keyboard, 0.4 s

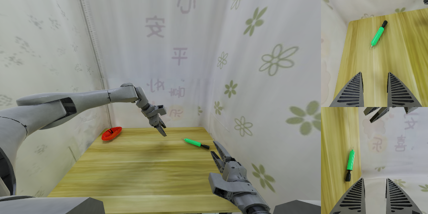R 284 412 335, 7 14 99, 1 -99 14, 59. L 29 461 529, 48 87 12, 0 14 -99, 68. Base. Camera 593, 0 45 89, 100 0 0

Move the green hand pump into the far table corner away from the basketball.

L> d104 f15 s21 e16 l6 x13
